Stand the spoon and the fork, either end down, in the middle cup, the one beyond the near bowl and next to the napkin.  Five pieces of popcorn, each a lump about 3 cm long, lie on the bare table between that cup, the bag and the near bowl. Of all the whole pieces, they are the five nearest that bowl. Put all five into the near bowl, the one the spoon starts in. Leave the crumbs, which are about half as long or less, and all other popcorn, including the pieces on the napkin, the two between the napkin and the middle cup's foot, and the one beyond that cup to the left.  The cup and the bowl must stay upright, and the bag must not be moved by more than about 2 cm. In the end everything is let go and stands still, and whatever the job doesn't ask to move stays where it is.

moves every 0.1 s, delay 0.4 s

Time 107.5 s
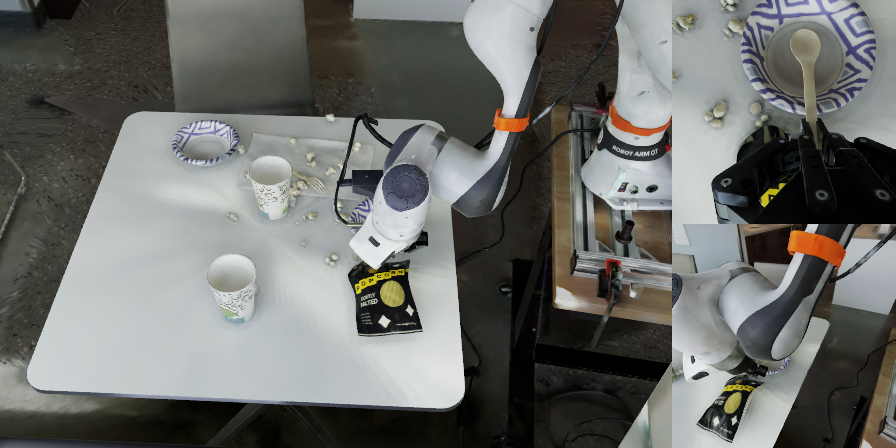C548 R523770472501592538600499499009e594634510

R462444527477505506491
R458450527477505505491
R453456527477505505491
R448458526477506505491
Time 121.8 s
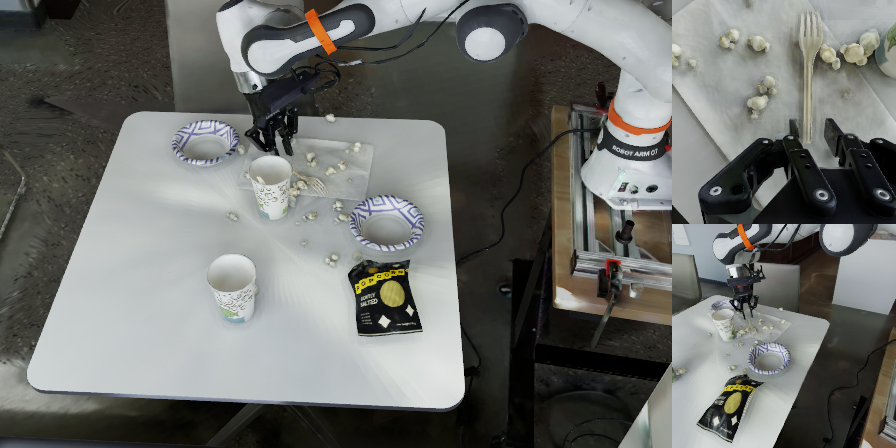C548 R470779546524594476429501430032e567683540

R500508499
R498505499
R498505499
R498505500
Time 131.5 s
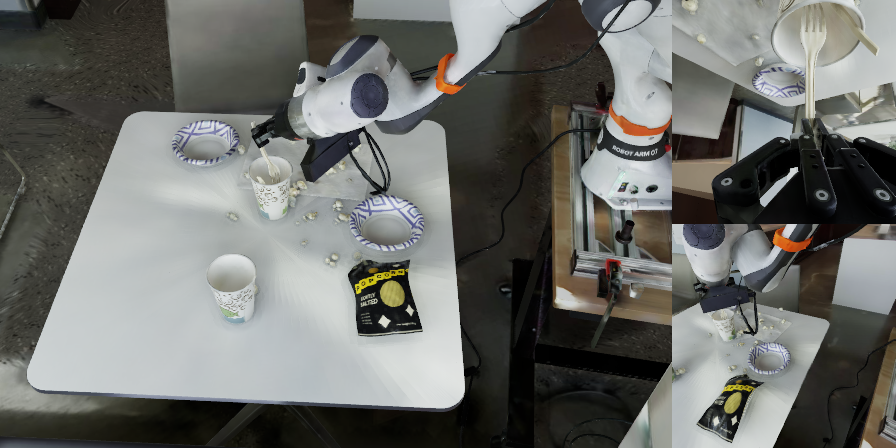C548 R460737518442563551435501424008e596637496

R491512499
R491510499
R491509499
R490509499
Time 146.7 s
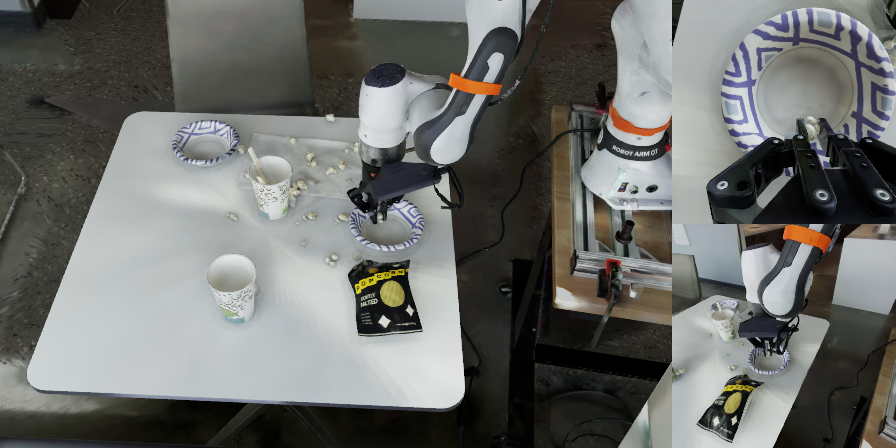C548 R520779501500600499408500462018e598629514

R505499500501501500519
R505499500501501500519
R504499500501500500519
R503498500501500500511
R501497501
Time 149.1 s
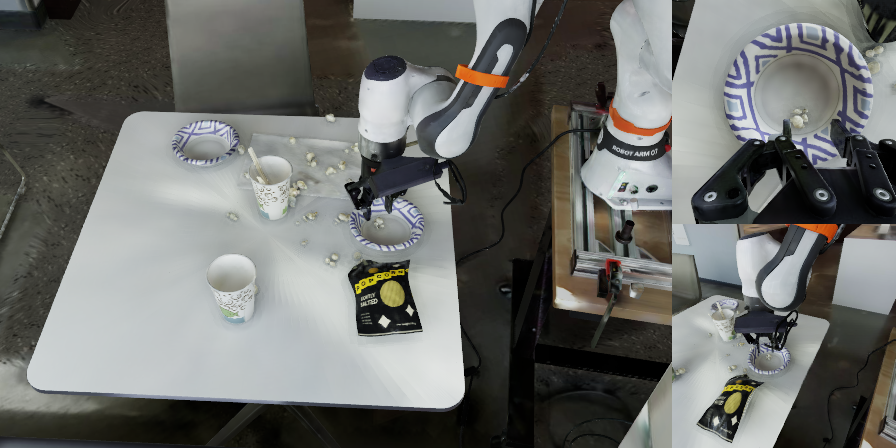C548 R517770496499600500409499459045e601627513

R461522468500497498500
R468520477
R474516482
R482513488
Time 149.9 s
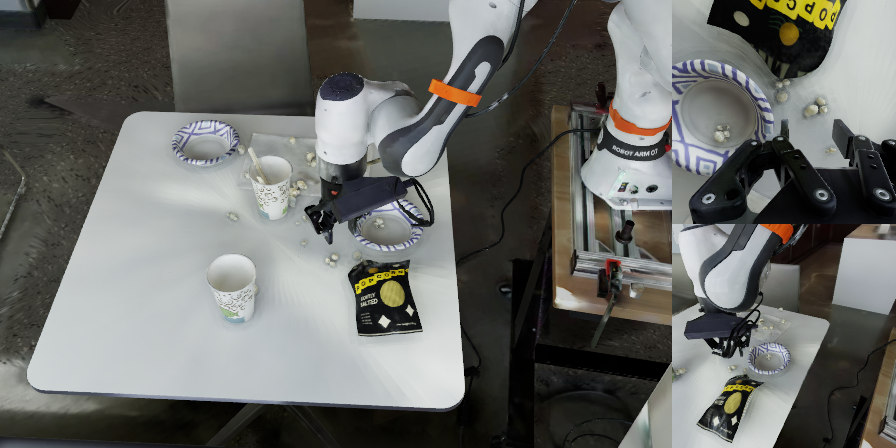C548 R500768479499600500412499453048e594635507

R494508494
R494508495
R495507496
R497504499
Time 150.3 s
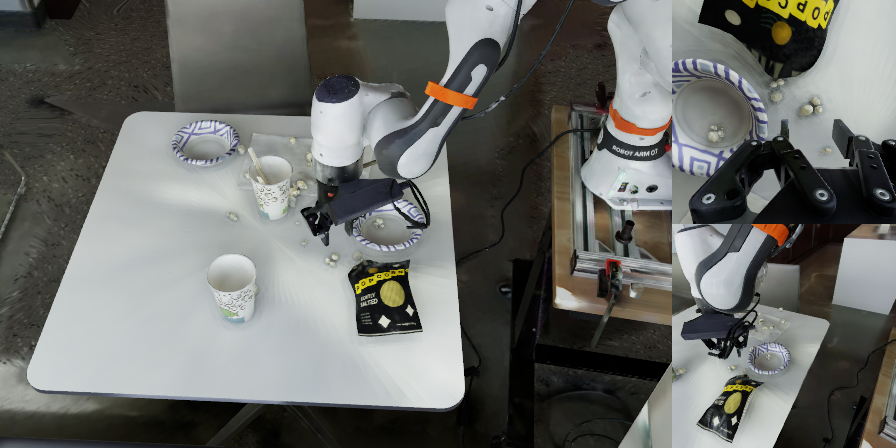C548 R499768479499600500412499453048e592637506

R498501500
R500498501
R501497501
R502497501
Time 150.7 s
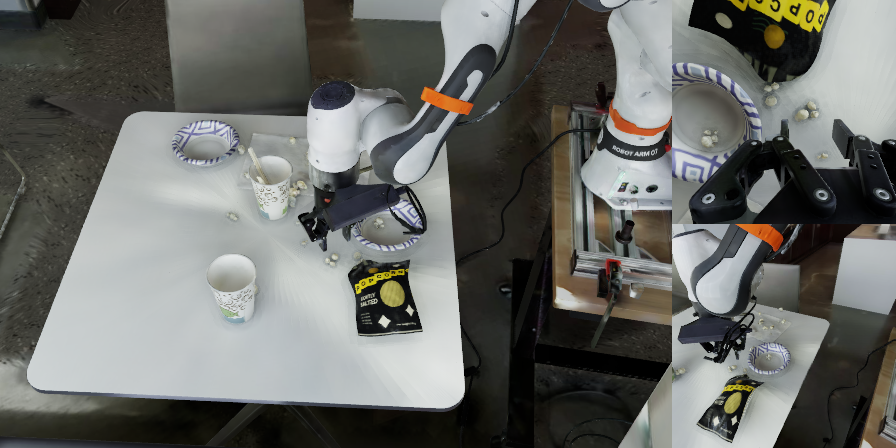C548 R497771477500600500412500452048e591638506

R502498500
R502498500
R502498500
R502498501
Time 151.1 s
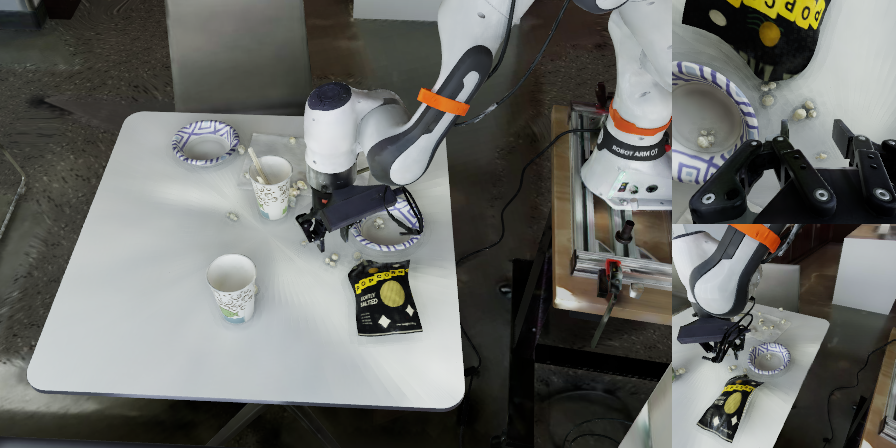C548 R497771477500600500412500453048e590639506

R502498501
R502498501
R502498501
R502498501
R502499501
R502500501
R502500501
R502501501
R502500501
hold
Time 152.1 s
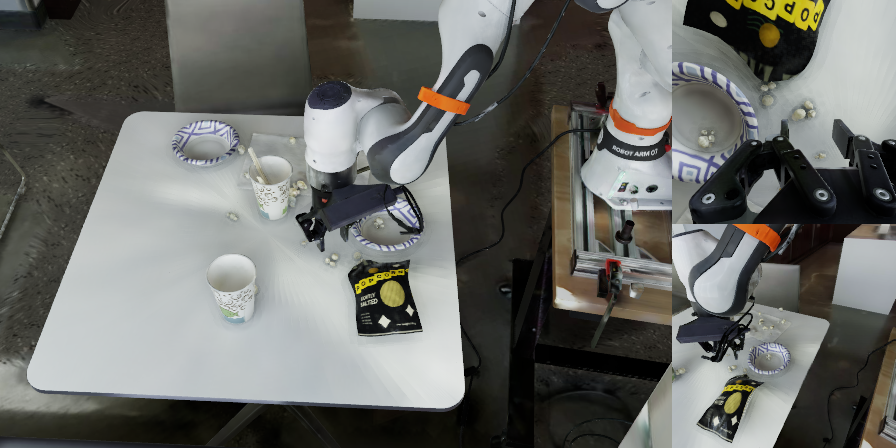C548 R497770477500600500412500453048e590639506

hold
hold
hold
hold
hold
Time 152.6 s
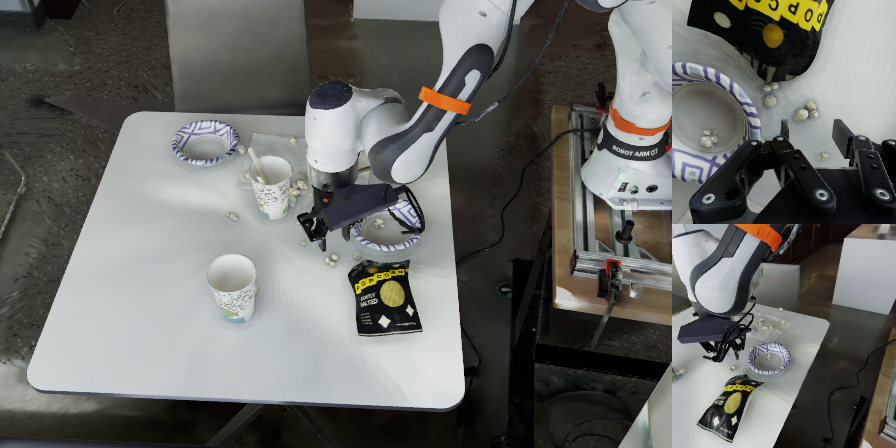C548 R498770477501600500412500453048e591638506

R498510500
R498518500
R497518500
R495523499
R494524499
R493524498
R493523498
R492521498
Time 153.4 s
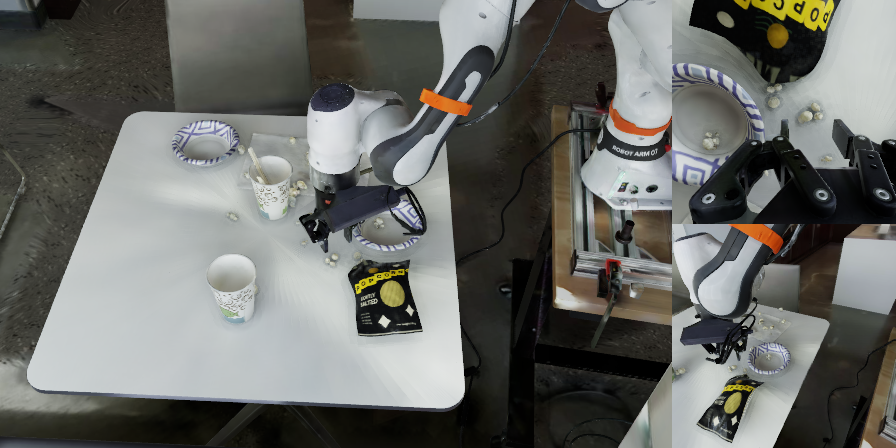C548 R499773478501600500412501453048e590639506

R492516497
R491515497
R491515497
R491514496
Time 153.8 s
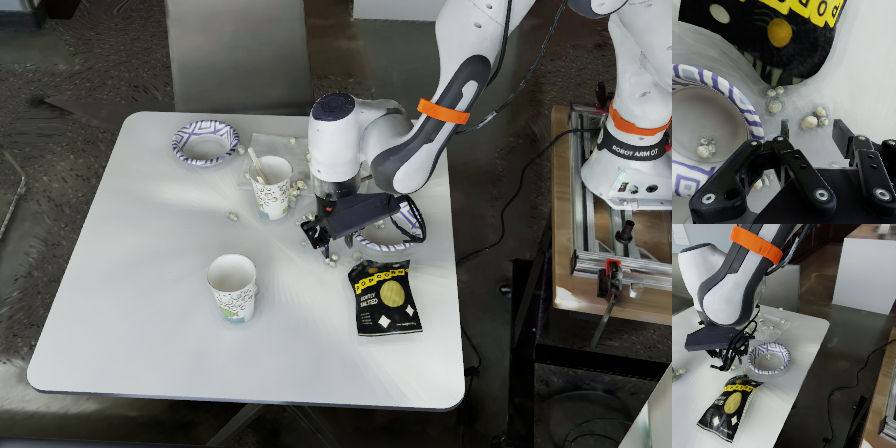C548 R499778478501600500412501453048e589641505

R491513496
R491512496
R491511496
R490510496
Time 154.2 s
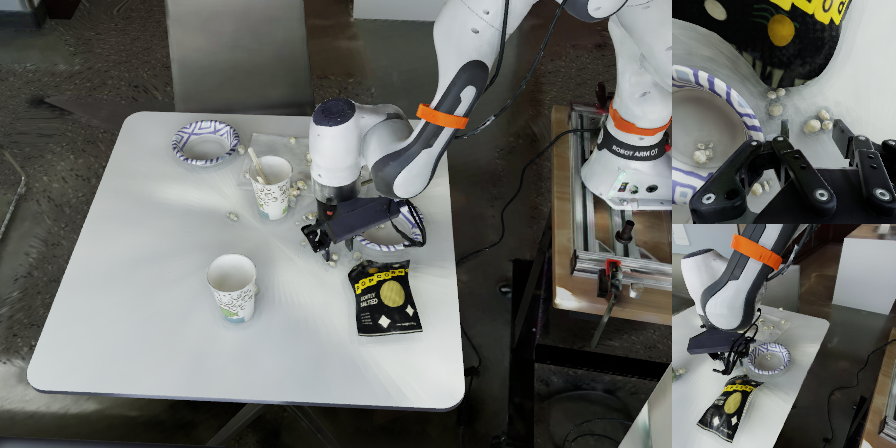C548 R499780478501600501412501453048e588642505

R490509496
R490509496
R490508496
R490508496
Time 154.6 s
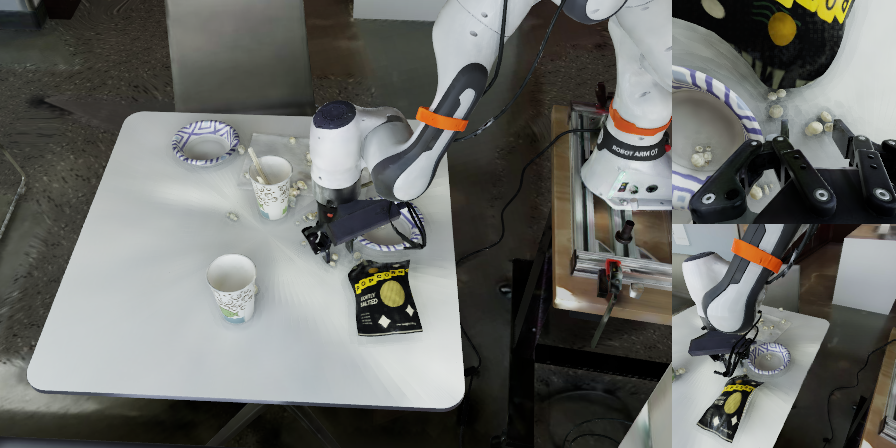C548 R499781479501600501412501453048e587643505

R491508496
R493506497
R496504497499499500460
R498501498499499500460
R500499499499500500460
R503500500500500499466
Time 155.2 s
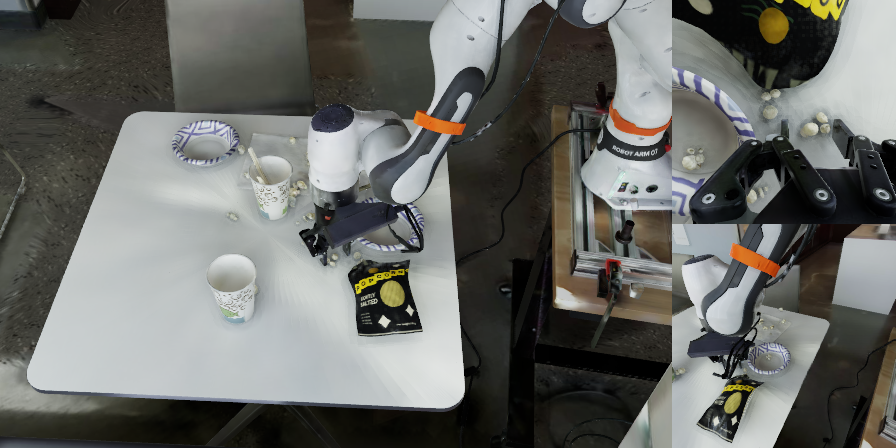C548 R497783478500600500412500453048e586644505

R504500500500500499475
R504500500500500499475
R504500500500500499475
R504500500
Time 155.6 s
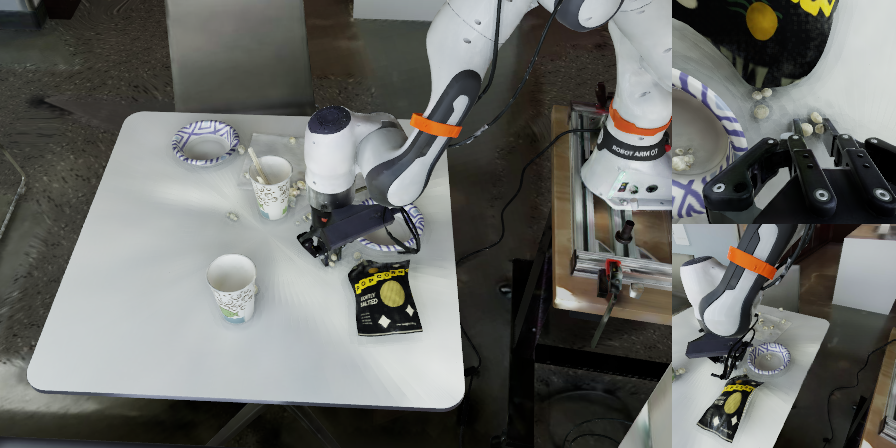C548 R496783477500600500412500452025e585645504

R504500500
R504500500
R504500500
R504500500
R504500500
R504500500
R504500500
R504500500
R504500500
R504500500
R504500500
R504492500
R504484500
R509467503500495500490
R512451506500490500490
R524448513500484500490
R536452520501480501490
R536465521501484501490
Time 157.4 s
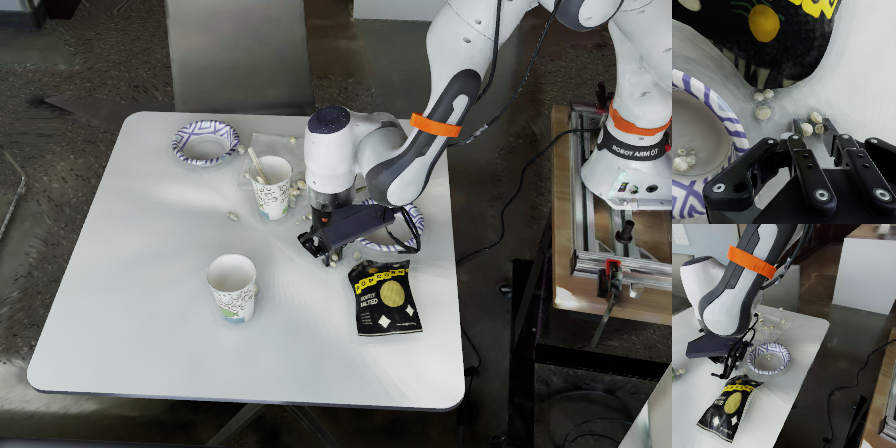C548 R497782477501600500413500451025e587644505

R542479524502482501490
R544488526501480502490
R536493522501483502490
R537497524501482503490
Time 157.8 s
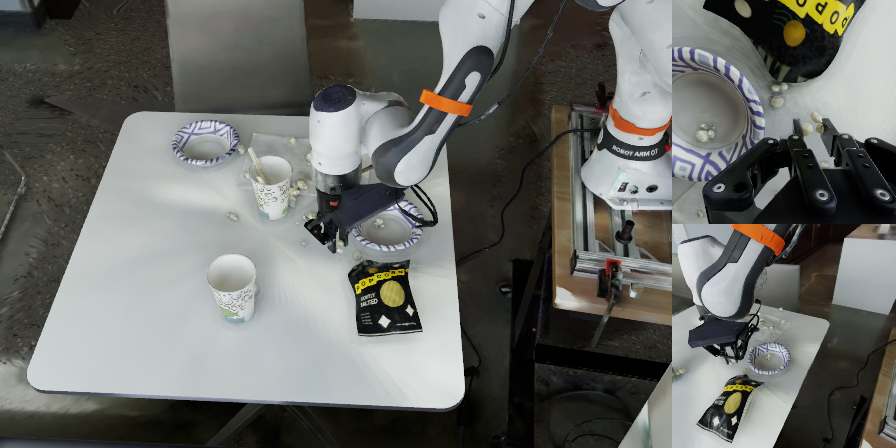C548 R502771479501600499422500438025e592637508

R537499524501481503490
R532499521501483504490
R530500520501484504490
R526500518501485504490
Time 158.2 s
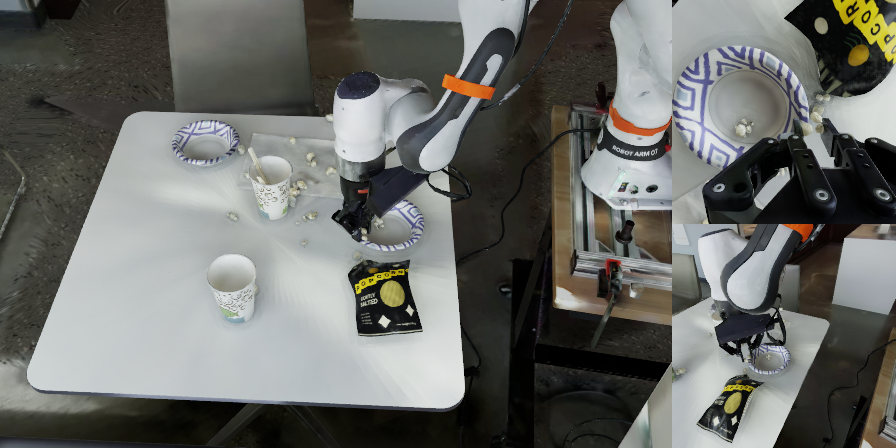C548 R513771484503600499433501425025e597631511

R522500516501486504490
R518501514501490504490
R513501512501493504490
R509500510500495504490
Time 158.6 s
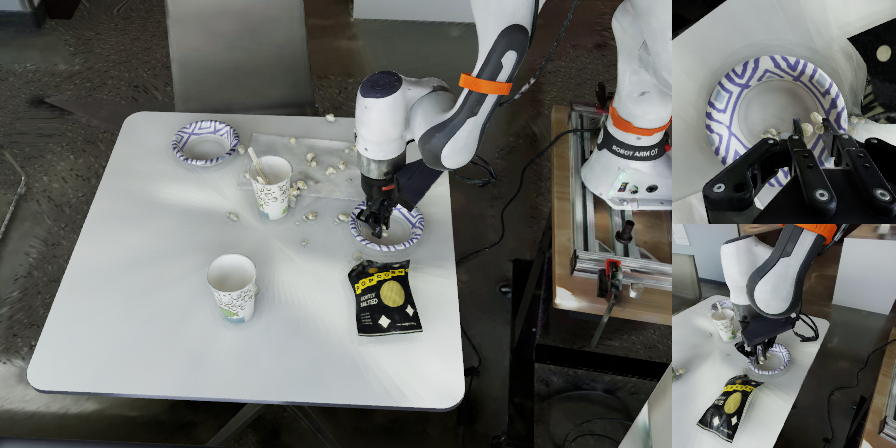C548 R522774489503600499446501416025e600628514

R506499508500496504490
R504498507500497503490
R501499506501498503490
R499500505501498503490
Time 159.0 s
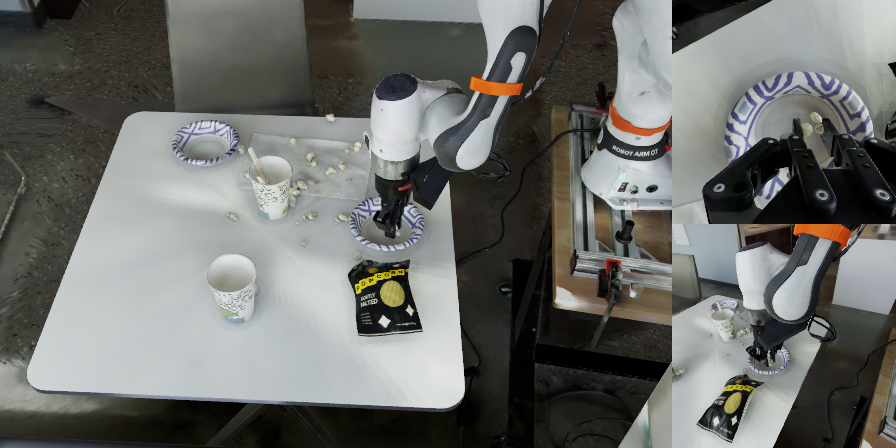C548 R528778491503600499453501412025e601627515

R498500504501499504490
R497500504501499504490
R496499504501499503490
R495499503501499503490
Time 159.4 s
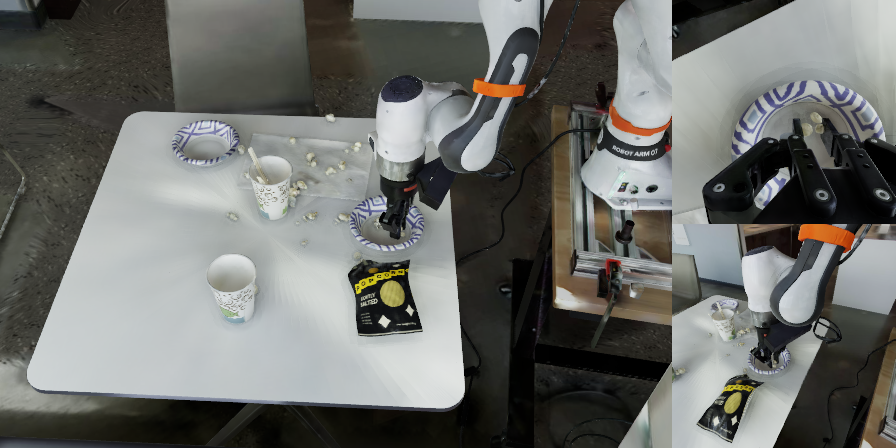C548 R530779492503600499455501411025e601627515

R495498503501499503490
R495498503501499503490
R496499503
R497499503500500502519
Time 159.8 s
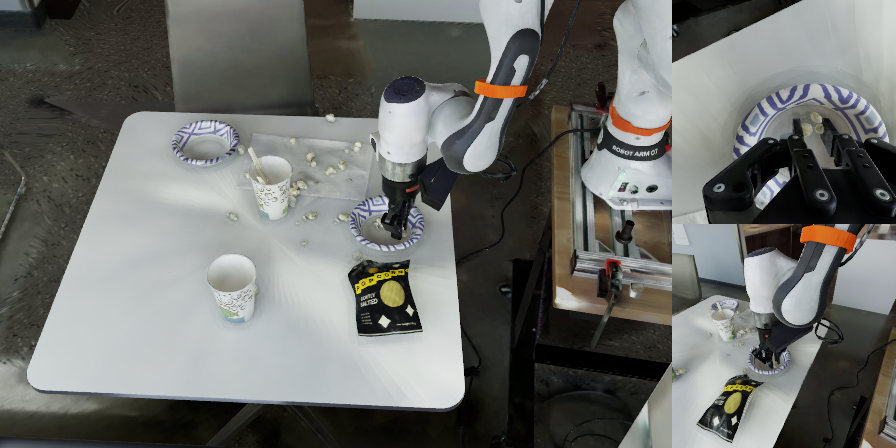C548 R530780492503600499455501411025e601627515

R499499503500501501519
R500499502500501501519
R500499501500501500511
hold
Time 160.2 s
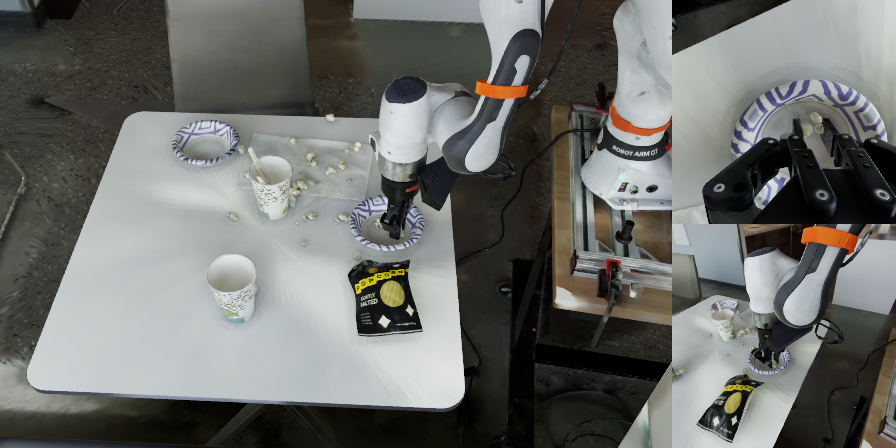C548 R529779493501600500457500410025e601627515

hold
hold
hold
hold
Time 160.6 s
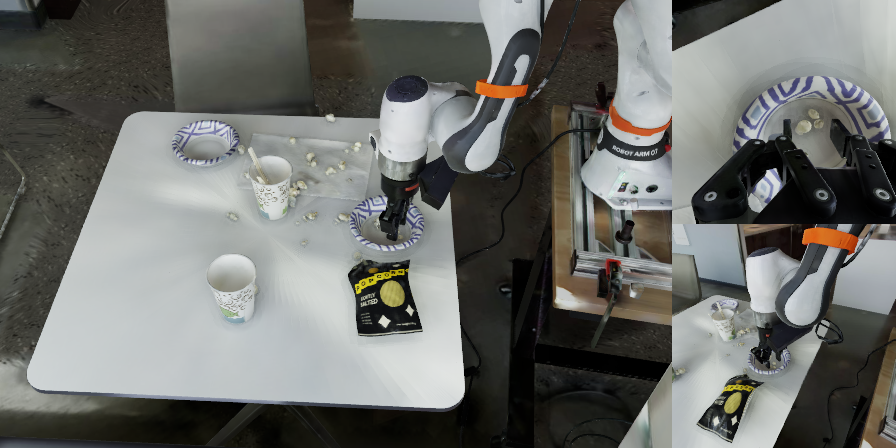C548 R529779493500600500456500410044e601627515

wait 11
R500492500500497501500
R499483500501494502500
R483472505501486504500
R469464511501479506500
R451470518501473507500
R437479523501470508500
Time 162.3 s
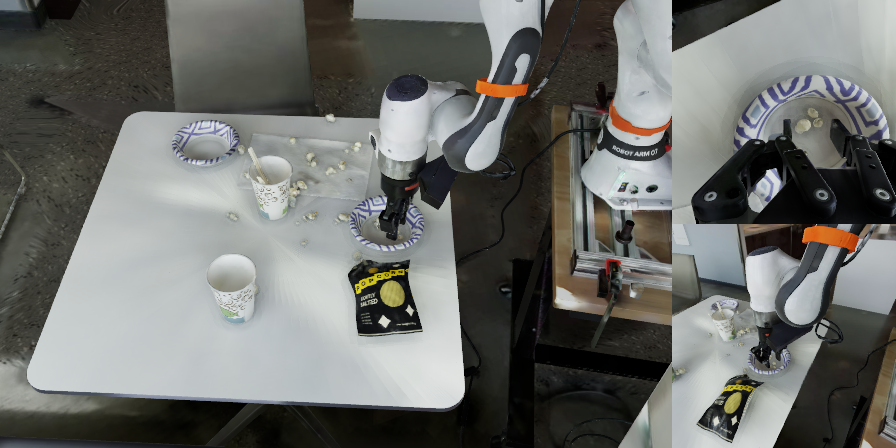C548 R528778493499600500456500410044e602626516

R432493524502470508495
R430504522502471507495
R435513517501473506500
R439518512501476505500
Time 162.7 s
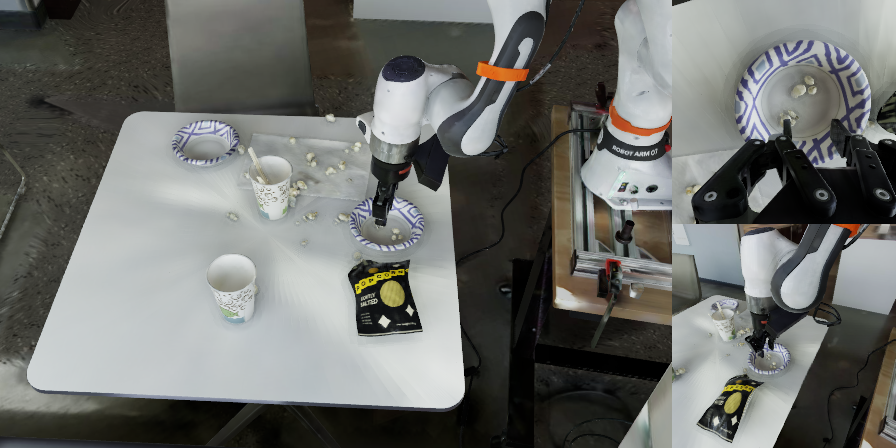C548 R517768497492600500476498403044e604625518

R448519508500479505500
R454518506500482505500
R464516502500486504500
R471514500500489503500
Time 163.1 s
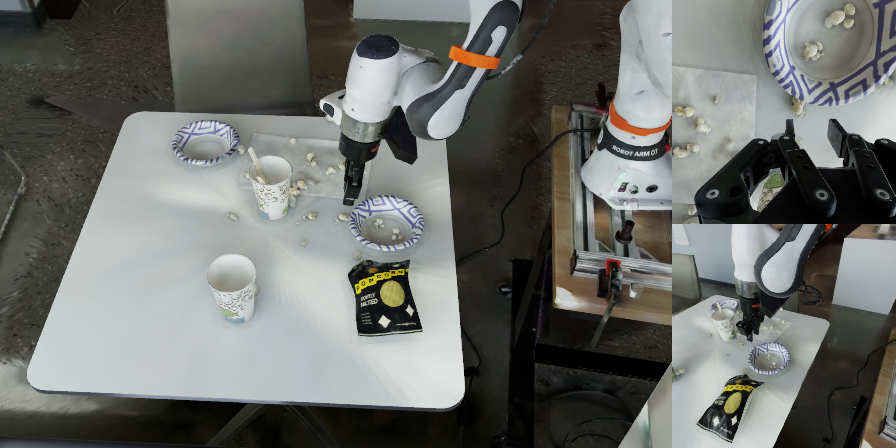C548 R501765505486599499500499400039e599628522

R479512498500492503500
R485511497499494502500
R489510497499495502500
R490509497499496502500
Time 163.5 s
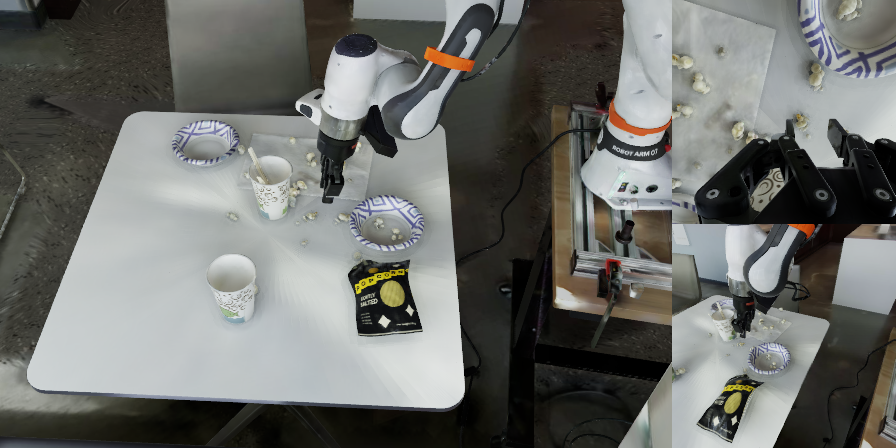C548 R492767507483599498512500401039e594632524

R491509498499496502500
R491509497499496502500
R492509498500497501500
R494507499
